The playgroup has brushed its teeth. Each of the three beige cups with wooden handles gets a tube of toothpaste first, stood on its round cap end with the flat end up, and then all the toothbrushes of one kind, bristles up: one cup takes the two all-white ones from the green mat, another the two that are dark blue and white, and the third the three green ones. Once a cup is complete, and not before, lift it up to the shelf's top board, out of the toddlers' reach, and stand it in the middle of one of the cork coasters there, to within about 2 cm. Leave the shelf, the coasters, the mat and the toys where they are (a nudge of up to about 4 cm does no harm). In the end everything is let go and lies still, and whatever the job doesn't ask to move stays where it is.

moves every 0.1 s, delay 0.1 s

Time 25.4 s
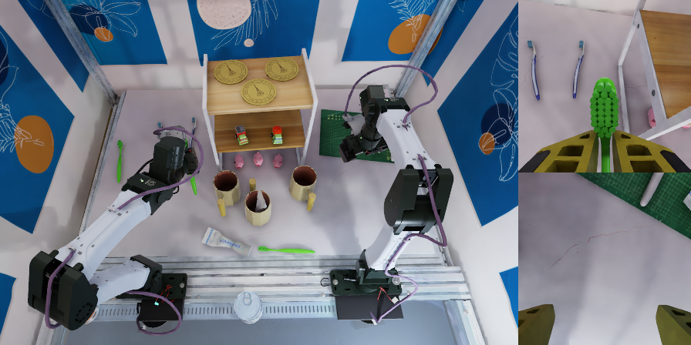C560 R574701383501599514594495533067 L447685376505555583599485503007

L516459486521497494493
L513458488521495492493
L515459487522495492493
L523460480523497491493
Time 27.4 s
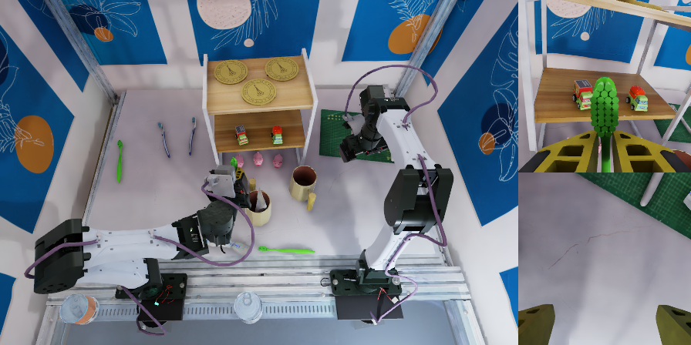C560 R574701383501599514594495533067 L483671354518507598596479483007

L498484497505498496493
L495484498504498496493
L493485499503498496493
L494486499503499496493
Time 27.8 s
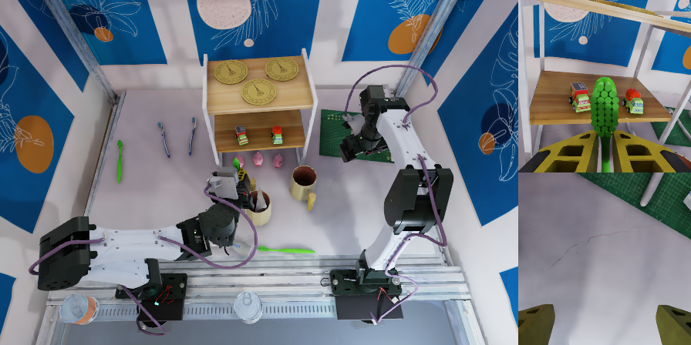C560 R574701383501599514594495533067 L484671353518505598596479483007

L494486498503499496493
L494487498502499497493
L495488499502499497493
L495489499502499497493
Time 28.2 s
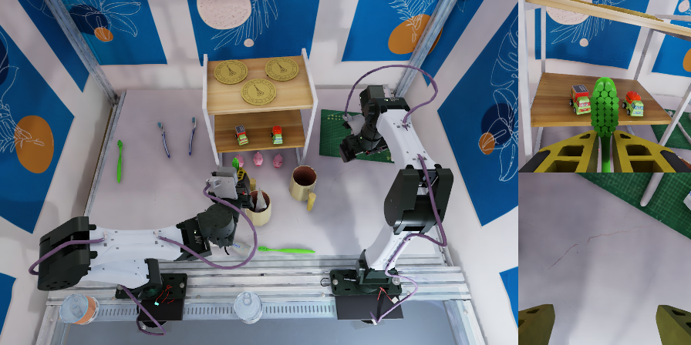C560 R574701383501599514594495533067 L484670353517504598596479484007

L497491499
L498495499
L500498499
hold
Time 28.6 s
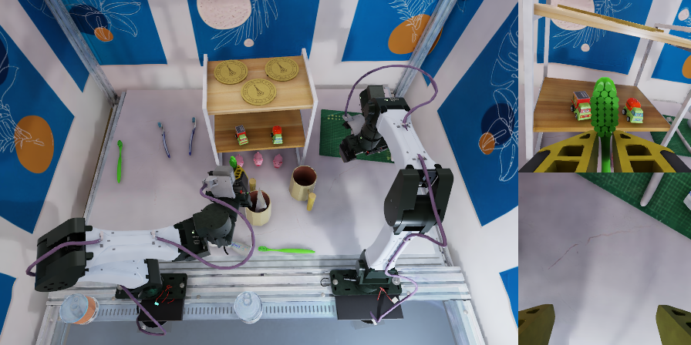C560 R574701383501599514594495533067 L483667353517502599596477484007

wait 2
L505509502501501496493
L509517504502501492493
L511533505502501493493
L511542505501501496493
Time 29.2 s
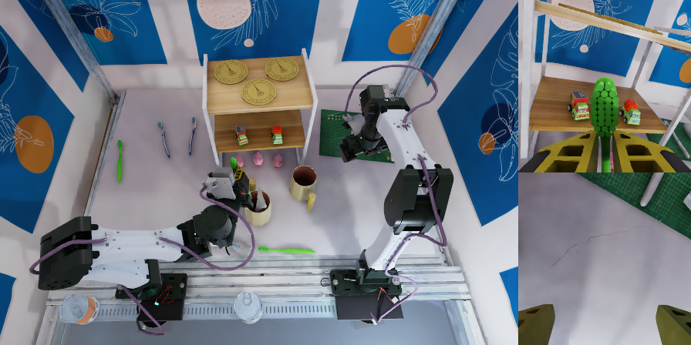C560 R574701383501599514594495533067 L485672353517500599595473484007

L508533503501501495493
L507530503501501495493
L507531504501501495493
L507535504
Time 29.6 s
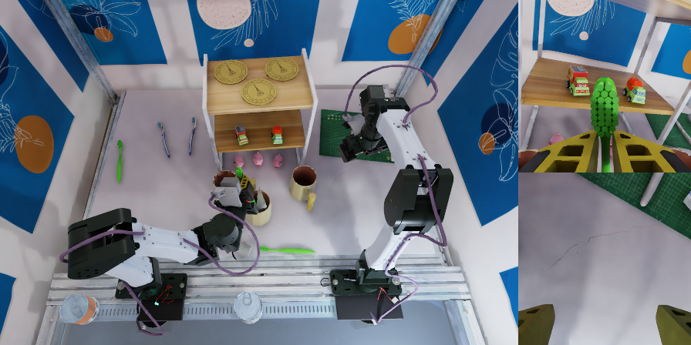C560 R574701383501599514594495533067 L487684354517500599595473484007

L506539503500501499493
L504538503500500499493
L503535503500500500493
L501530502
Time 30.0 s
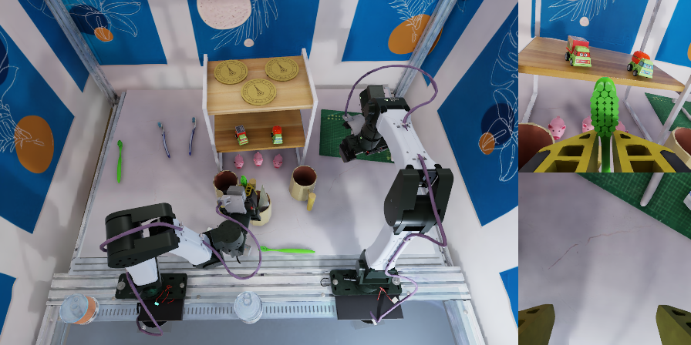C560 R574701383501599514594495533067 L489698354517502599596477484007

L500519502500501499493
L499515501500501500493
L499510502499501501515
L499510502499501501515
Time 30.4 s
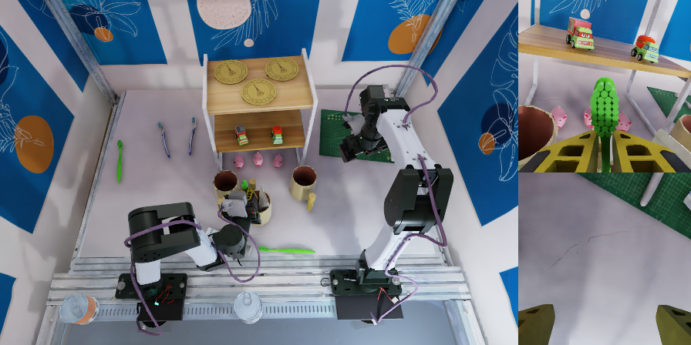C560 R574701383501599514594495533067 L489701354517501599596475484008

L500509502499501502512
L499509502
L500509502
L500510502
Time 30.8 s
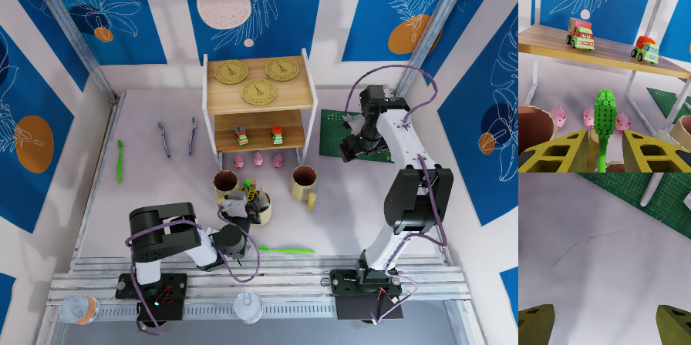C560 R574701383501599514594495533067 L488701354517501599596475484020

L498504488
L495497474
L495493472
L495487474498500499500
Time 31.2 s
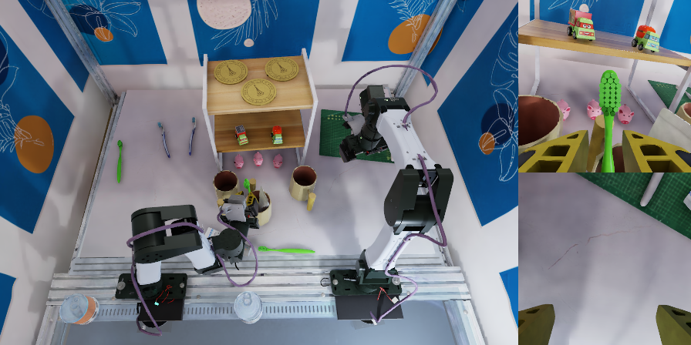C560 R574701383501599514594495533067 L488703349520503598596478481020

L492487482495498500500
L485490488493498502518
L481495492491499504518
L472505501489499507510
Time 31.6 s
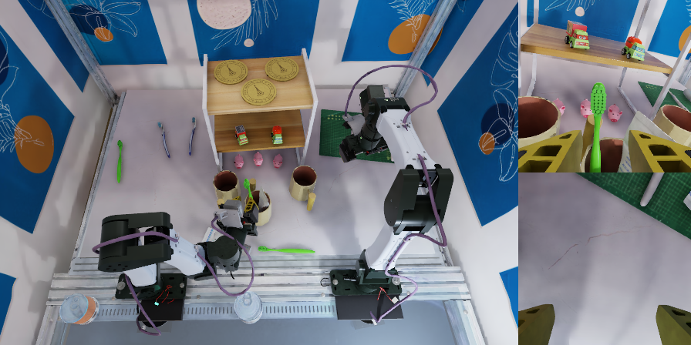C560 R574701383501599514594495533067 L486696345521505598594473481037

L467511508487500509500
L463518516485500511500
L462523521484500511500
L468526519483501511500
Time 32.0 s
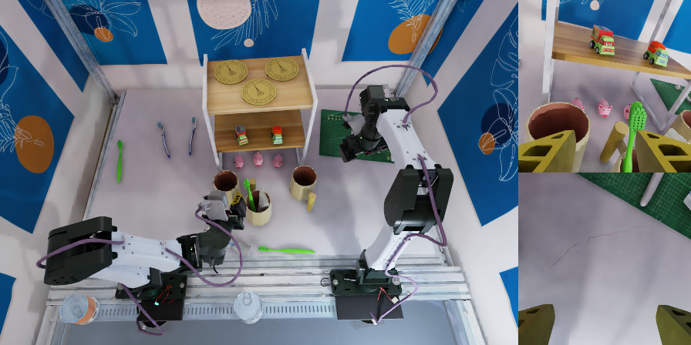C560 R574701383501599514594495533067 L474694350517515597595473487038

L470527518482502511500
L470525518481502510500
L469521520481501508500
L481514513485502505500
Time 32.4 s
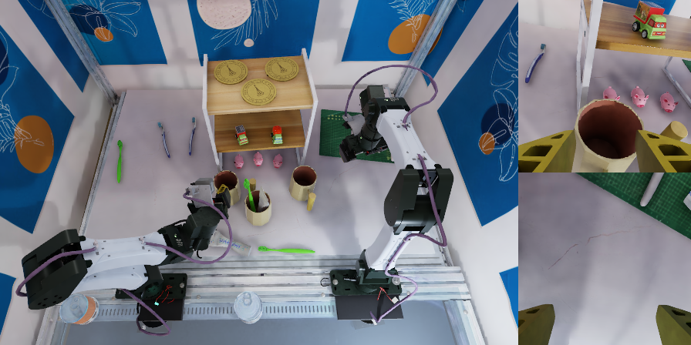C560 R574701383501599514594495533067 L462702358511533594598481495038

L484507514485503503500
L483500518485502502500
L474495525485500502500
L485493516490502502500
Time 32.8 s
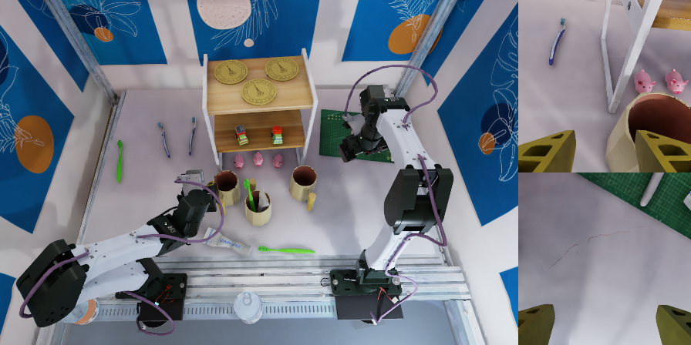C560 R574701383501599514594495533067 L452706364506548588599484502038

L486495513489504502500
L482497515487503503500
L472495523485501503500
L481493518489502503500
